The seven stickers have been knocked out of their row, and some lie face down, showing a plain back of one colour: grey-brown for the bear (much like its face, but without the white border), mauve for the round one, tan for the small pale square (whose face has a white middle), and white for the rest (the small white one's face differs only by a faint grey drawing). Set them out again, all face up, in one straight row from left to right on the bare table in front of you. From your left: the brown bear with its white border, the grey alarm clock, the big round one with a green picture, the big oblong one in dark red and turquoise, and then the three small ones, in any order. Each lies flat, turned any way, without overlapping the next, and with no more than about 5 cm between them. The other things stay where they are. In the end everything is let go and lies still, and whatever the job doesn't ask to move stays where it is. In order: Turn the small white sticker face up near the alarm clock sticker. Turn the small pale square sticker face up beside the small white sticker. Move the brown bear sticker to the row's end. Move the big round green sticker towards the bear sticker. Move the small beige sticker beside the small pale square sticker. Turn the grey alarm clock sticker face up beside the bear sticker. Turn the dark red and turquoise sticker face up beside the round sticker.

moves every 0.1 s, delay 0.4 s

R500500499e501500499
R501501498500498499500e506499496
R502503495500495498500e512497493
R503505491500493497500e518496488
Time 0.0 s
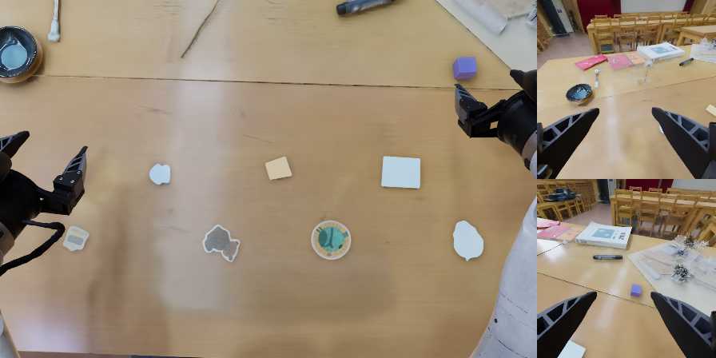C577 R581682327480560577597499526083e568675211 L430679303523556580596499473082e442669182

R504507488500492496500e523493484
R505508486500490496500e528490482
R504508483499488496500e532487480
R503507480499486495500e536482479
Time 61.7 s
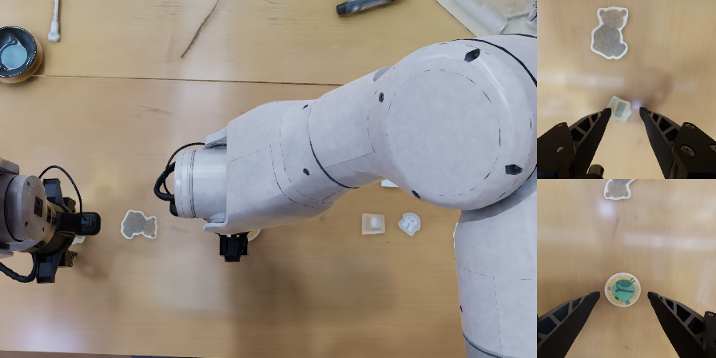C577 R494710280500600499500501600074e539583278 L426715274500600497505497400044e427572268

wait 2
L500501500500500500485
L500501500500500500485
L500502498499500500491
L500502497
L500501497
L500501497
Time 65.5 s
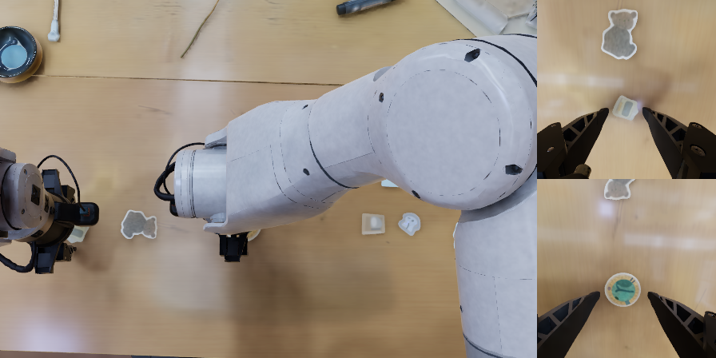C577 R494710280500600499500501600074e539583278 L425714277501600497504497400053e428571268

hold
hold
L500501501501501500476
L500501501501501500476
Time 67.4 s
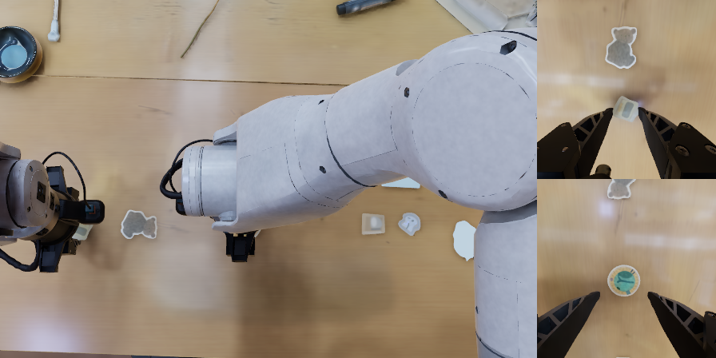C577 R497705279500600499500501600074e544578276 L430710277500600498504498400039e430567266

R533493498500496499500 L535491502
R533494498500496500500 L536493503
R533495500500496500500 L536494503500502500490
R533496498500495499500 L536495502
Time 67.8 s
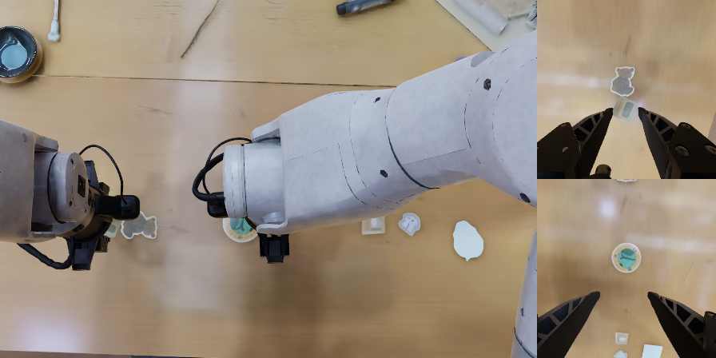C577 R510699278500600500494500600074e554570274 L445703277500600497505497400039e436562265

R534497499500495499500 L536496502e509503505
R534497498500495500500 L536497503e510504506
R534497499500496500500 L537498504
R534498498500496499500 L536499504501502500490
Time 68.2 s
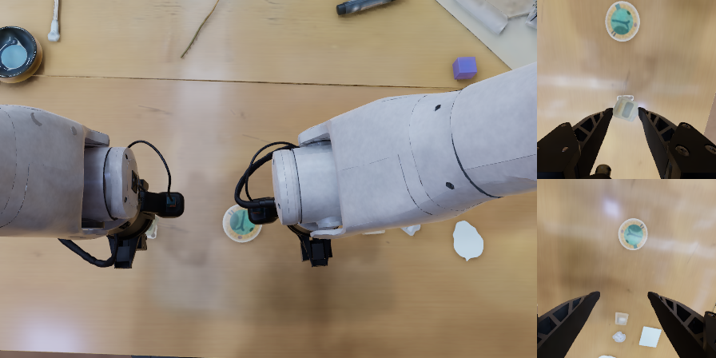C577 R521697277500600499487501599074e561566271 L458701278500600497504497400039e441561265

R534500499500496499500 L536500505
R533500498500495500500 L536500505
R534501499500496500500 L537500505
R534501498500496499500 L537501504
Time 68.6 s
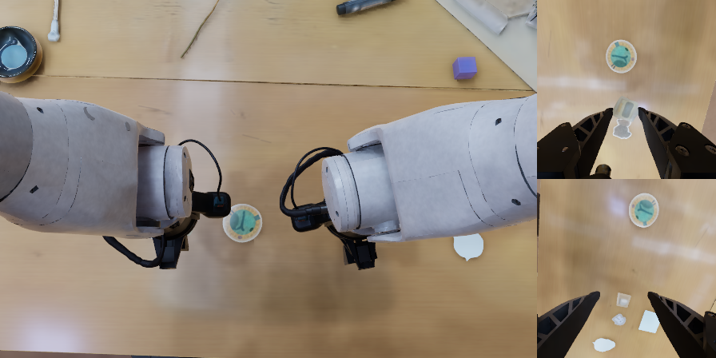C577 R534696277500600499479501598074e568562267 L473700278500600497503497400039e447562267

R534501498500496499500 L537502504
R534503498500496499500 L536503505501502500490
R534504499500496499500 L537503505
R533504499500496500500 L537504504
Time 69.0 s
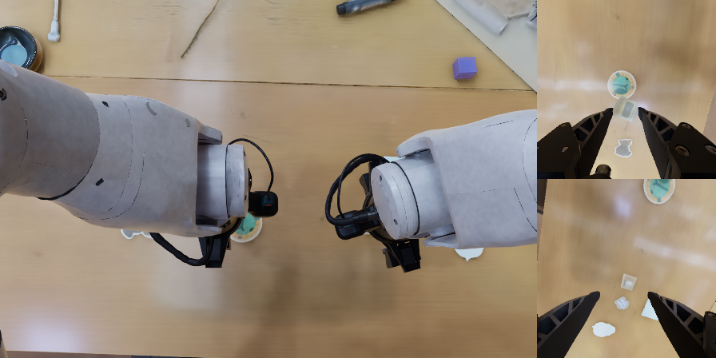C577 R547696276500600500472500596074e573559263 L487700278500600497502497400039e455565270

R533505499500496500500 L536506505e517516506
R534507500500497499500 L536507505e516518507
R533508500500497499500 L537507504
R531511499 L536510504
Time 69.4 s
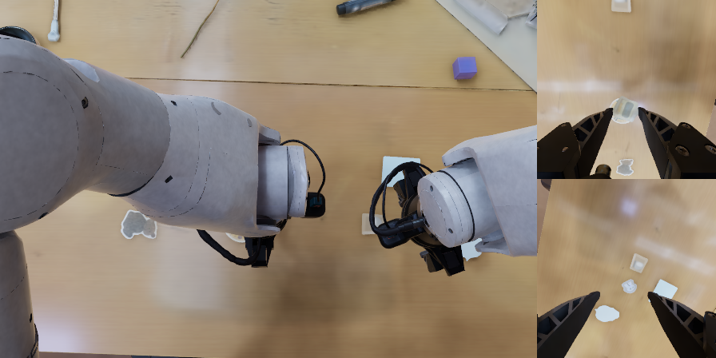C577 R560698275500600499464501593074e577558261 L502701278500600497501497400039e464569272

R528513498500499500500 L531512505
R523512498 L525511504e508523507
R519510498500499500500 L521508504e503520506
R512506499 L514505503
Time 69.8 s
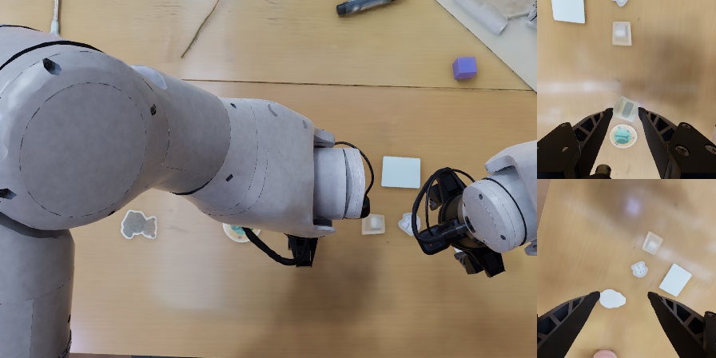C577 R573701274500600499459501591074e580559260 L517705279500600497501497400039e471576274

R508507499 L509507503
R505509500 L506509503
R505509499 L505509502
R504507500 L504507503
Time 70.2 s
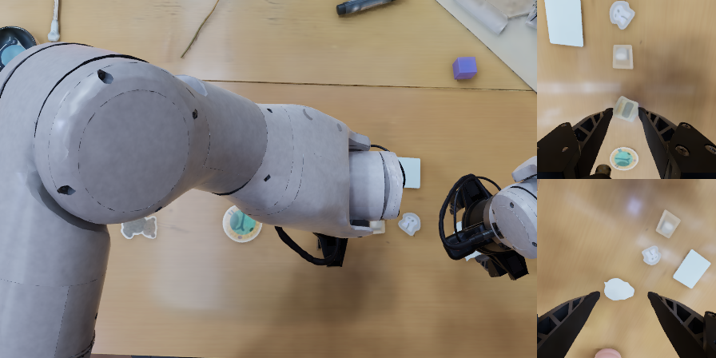C577 R581705274500600500457500590074e583563262 L526709279500600497501497400039e476584276

R504506500 L503506503
R504505500 L503505503
R503504500 L503505503
R503504501 L502504502
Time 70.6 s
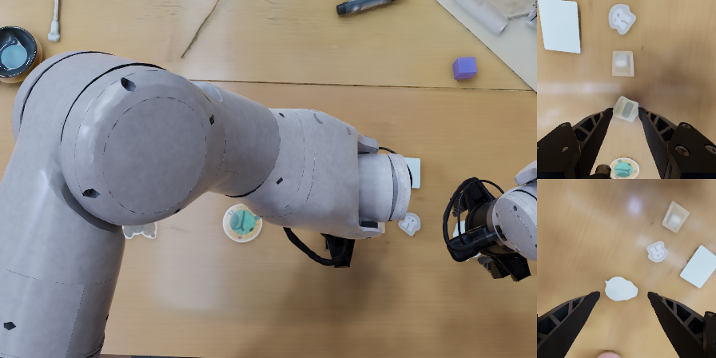C577 R582708273500600500457500590074e584565263 L528712279500600497501497400039e478587276

R502502501 L501504502
L501504502
L500503503
L500501503
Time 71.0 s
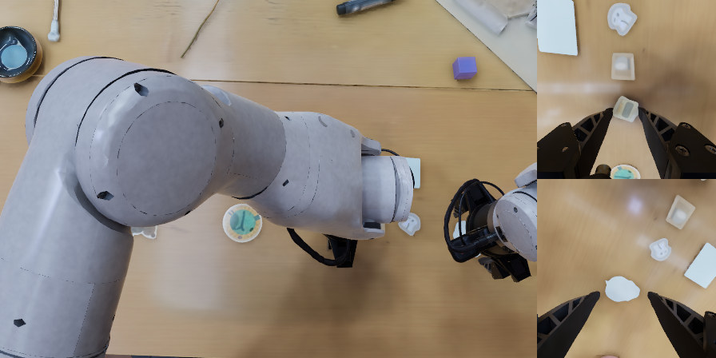C577 R583710273500600499457500590074e585567264 L529714279500600497501497400039e480589276

L500500502
L500500502
L500500502
hold
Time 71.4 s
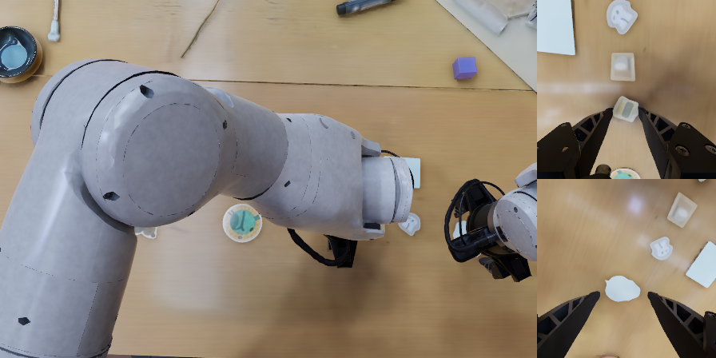C577 R584710273500600499457500590074e585567265 L530715279500600497501497400039e480590276

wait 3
R501507500 L500500501501501500514
R501513500 L500500501501501500514
R499511498 L500500499500500500510
R498507499 L500496499
R498506500 L500493499
R499506500 L501492500
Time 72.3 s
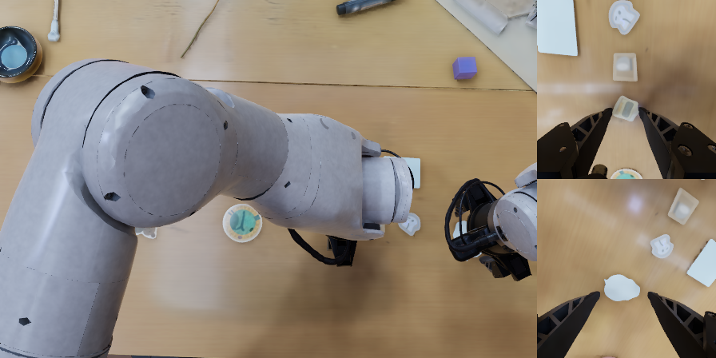C577 R584712274500600500457500590074e585568265 L530715280500600498500498400046e480590276

R499504499 L500493500
R499503499 L500494499
R498502500 L500494499
R498502500 L501494499
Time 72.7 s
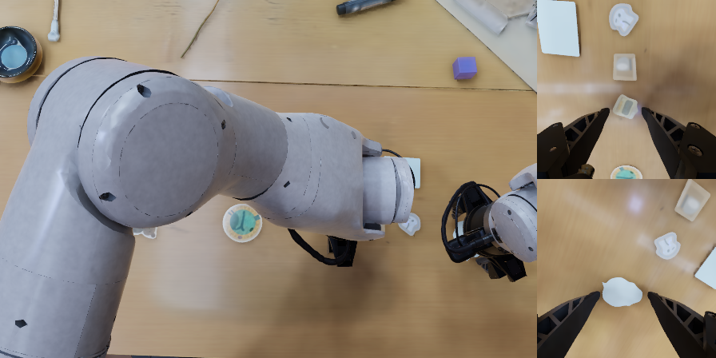C577 R584715273500600500457500590074e585572267 L530713280500600499500499400051e480589276

L501495500
L500496499
L500498499
hold
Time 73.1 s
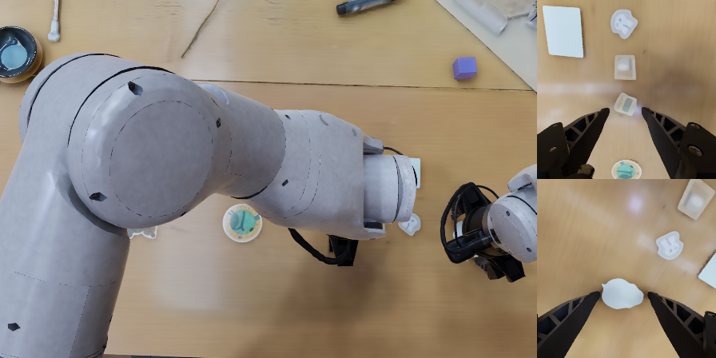C577 R584716273500600500457500590074e585573267 L530711280500600499500499400051e479587276

hold
hold
R500501500499500500476
R500501500499500500476
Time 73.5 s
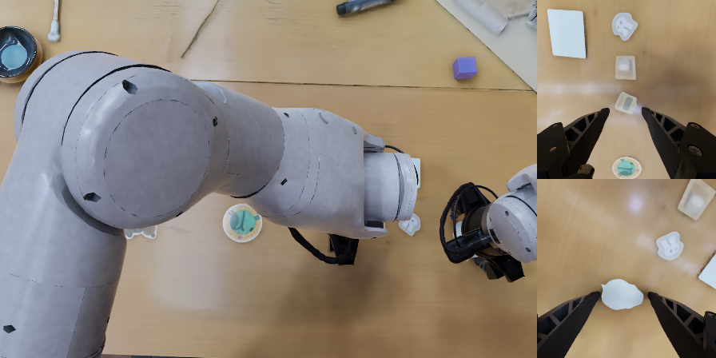C577 R584716273500600500457500590074e585573267 L529710280500600499500499400051e479586275

R499501500500500500485
R499500498500500500491
R499500498500500500491
R499500498499500500491
R500500498
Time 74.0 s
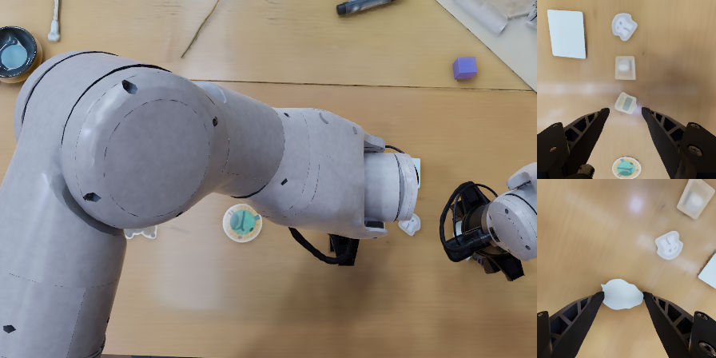C577 R584716274500600499457501591059e585573268 L530710280500600498500498400051e479586275

R500500499
hold
hold
R493488500 L497488500500502497520
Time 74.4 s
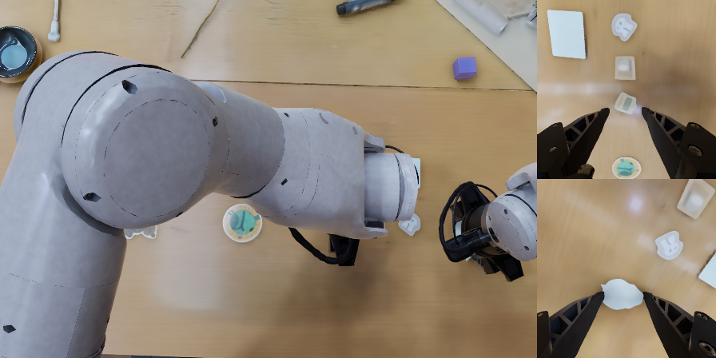C577 R584716273500600499458501591059e585573268 L530710280500600498500498400051e479586275

R487476501 L495476500499505494519
R478471505501501505490 L494475503501507491511
R473473507501503509490 L494481501501509489500
R479480505500503507490 L493488499501507492500e474491501
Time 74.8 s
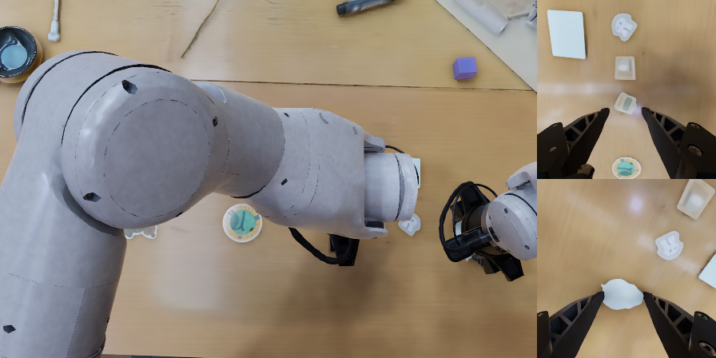C577 R583714273501600498458502591059e585571266 L529708279502600498499498400059e476584275

R479483505500504510490 L492488501502507491500e472492500
R475483505499506514490 L495485500502510487500
R477483506499507515490 L491485501503511487500
R479484506499507514490 L491486500503511487500
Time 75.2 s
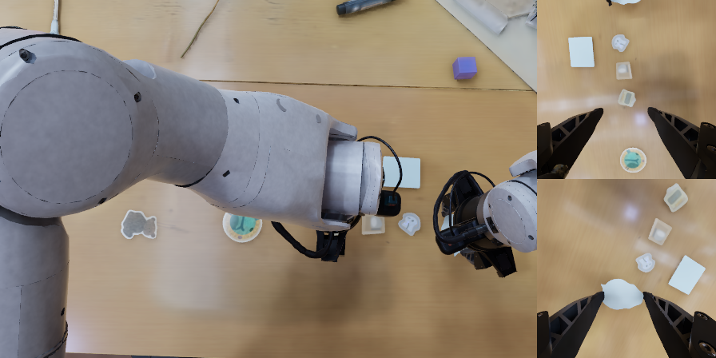C577 R575704275492600499461498592059e585563261 L527700281515599498489500401070e465577276

R480485505498507514490 L491487500504510487500
R479485505497506515490 L491487501505510486500
R480487506497506515490 L492488500505510486500
R481487506497506514490 L492488501505509487500
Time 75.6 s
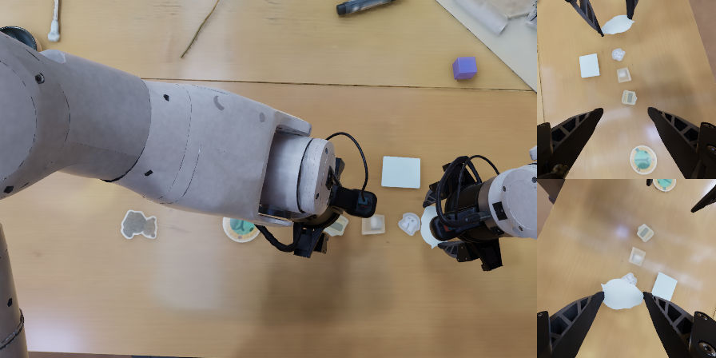C577 R565699277474596499469493595059e589561256 L526694281531595498476506403070e454574275

R481487505497506514490e519510491 L492488501506509487500
R480487505497506515490e519512492 L492488502507508486500
R480487505496506516490 L492488501507508486500
R481489504496505515490 L493488501507508486500
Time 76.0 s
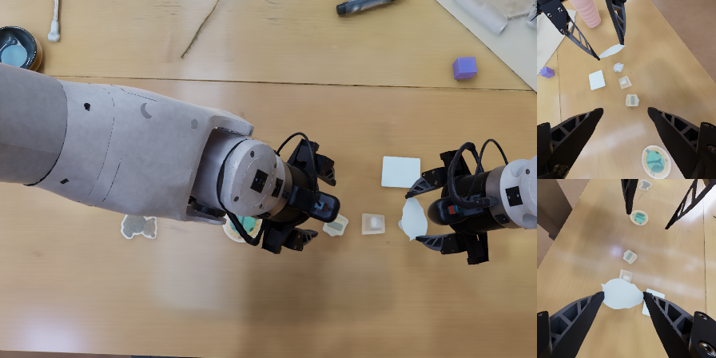C577 R556693279453588498480491598059e595562252 L523689282550586498464518408070e441572273

R481489504495505514490 L493488502508507486500
R481489503495504515490 L492489502508507487500
R481489504495504515490 L492490501508507487500
R481490503494504515490 L493489503509506486500
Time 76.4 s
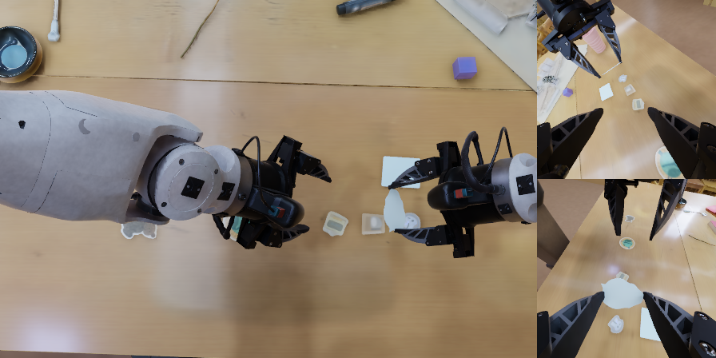C577 R548688281435576499490493599059e602567250 L520683283567574498458535416070e430573270

R481489503494503515490 L492490503509505486500
R482489503494503515490 L492490503509505486500
R482489504494503515490 L492490503509504487500
R481489503494503515490e512526498 L492489503510503487500
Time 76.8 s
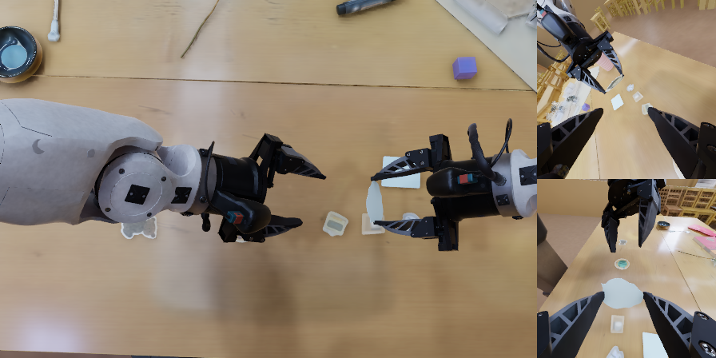C577 R539682283418558499499500600059e606574250 L517677283582557498459556428070e420578267

R481488503494503515490e513528497 L492489503510503486500e479523491
R481487503493502515490 L492489503510503486500
R481487503493501515490 L492489504510502486500
R481487503493501515490 L493488504511502486500
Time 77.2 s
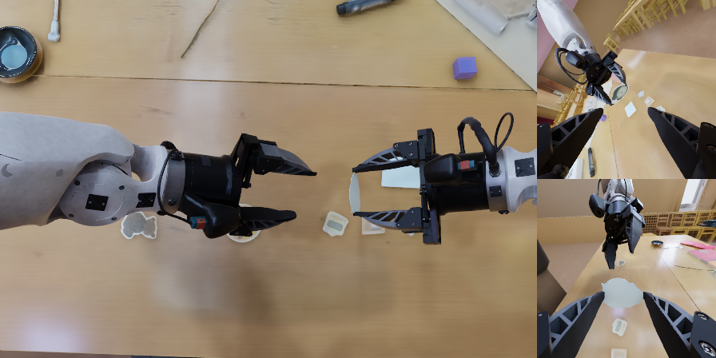C577 R532678284409541499502507600059e609582252 L515673284591541498466571438070e413584265

R480486502493501514490e502524504 L492488504511502486500
R479484502493500514490e501523504 L491487504511501486500e499513501
R484481503495500512490 L492488504508500490500e503504503
R487481501497500507490 L494489502506500493500
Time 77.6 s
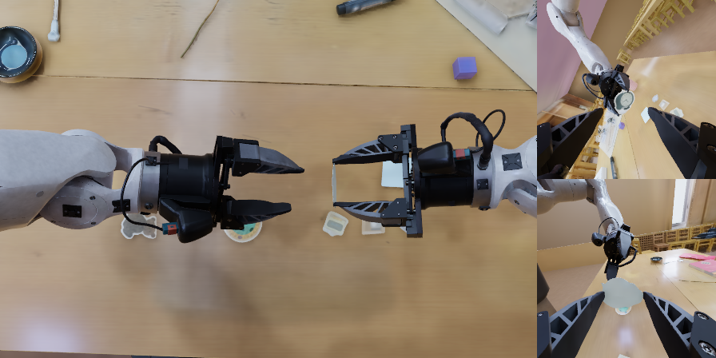C577 R524672286402519499503517598059e612591253 L512668285598522499481585452070e406593261

R493488500499500503490 L505493502503500496500
R497494499 L512499501e514495513
L514501499e518492516
L511501499
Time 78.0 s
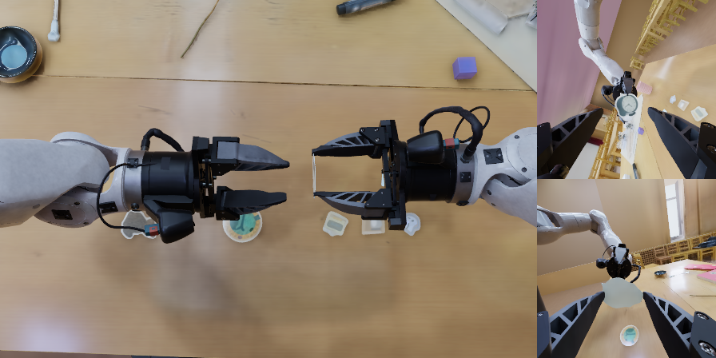C577 R517665287400502499500526597059e612598254 L509662286600504499496593464070e405597262

L509500499
L507500499
L506500499e512493509
L506500499e515491510
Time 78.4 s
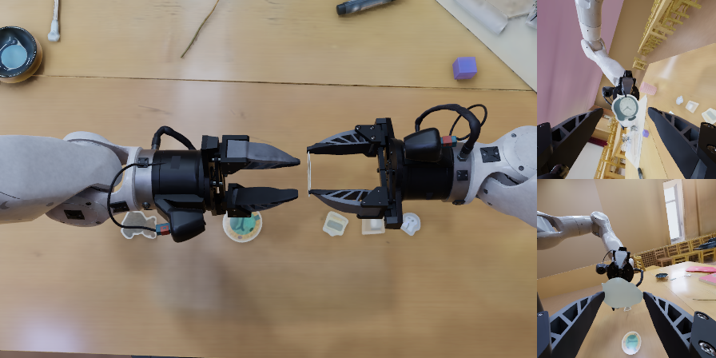C577 R516663287400500500500526597059e612598254 L513661287600502499498594465070e409596265

L505500499
L504501499
L505500500
L504500500e511494506
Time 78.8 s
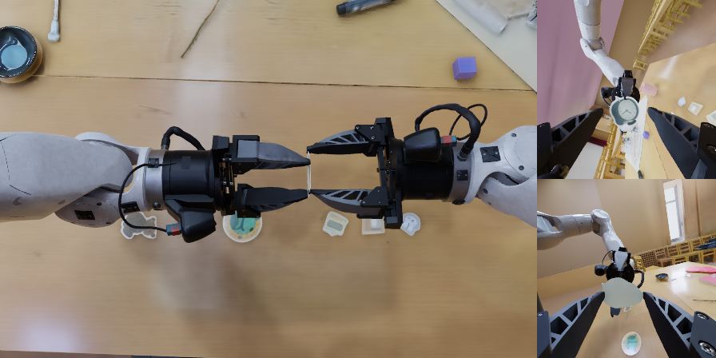C577 R516663287400500499499526597059e612598254 L516661287600502499498594465070e412595268

Le509494505
hold
hold
hold
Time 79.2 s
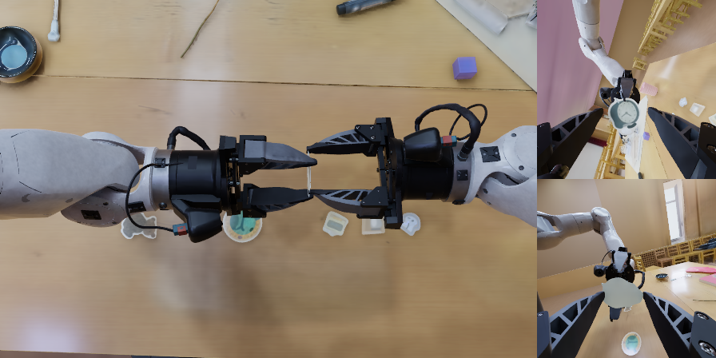C577 R516663287400500499499526597059e612598254 L518661286600502499498594465070e415595269

L499498502
L500496503
L500497502
Le503496501
Le504496502
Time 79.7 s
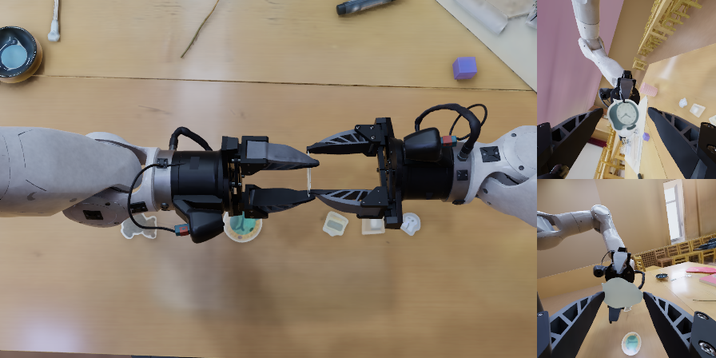C577 R516663287400500499499526597059e612598254 L518661286600502499498594465070e417593270

hold
hold
L500500500500500501467
L500500500501500501467
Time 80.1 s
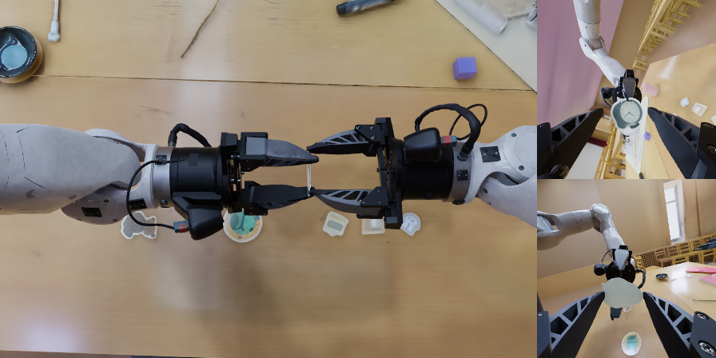C577 R516663287400500499499526597059e612598254 L518660287600502499498594465070e417592271

L500500499500500500479
L501498500500500499491
L501498500500500499491
L501498500500500500491
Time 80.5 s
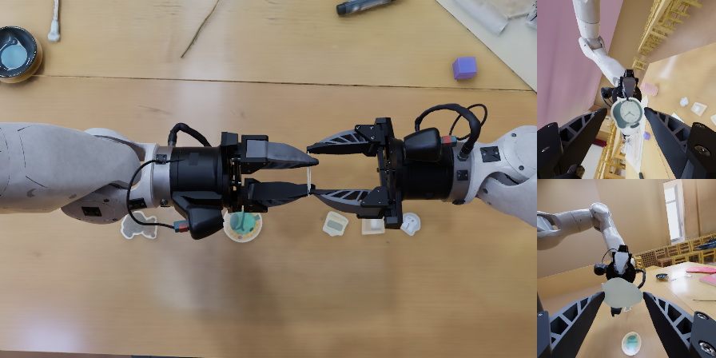C577 R516662287400500499499526597059e612598254 L518661287600503499497594465052e418592271

hold
hold
hold
hold
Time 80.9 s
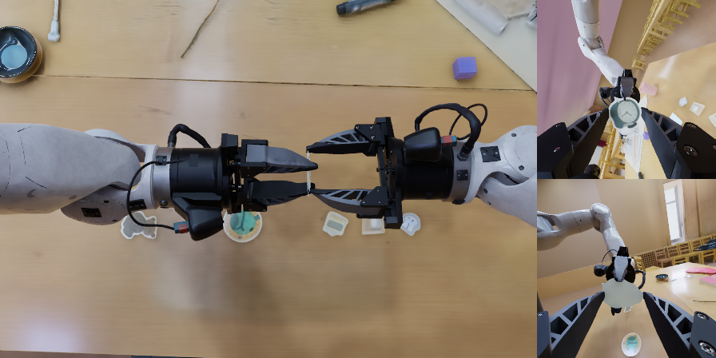C577 R516662287400500499499526597059e612598254 L518661287600503499497594465046e418592271

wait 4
R500502500500500500515
R500502500500500500515
R500501500500500500511 L499502499
L497506499
L498505500
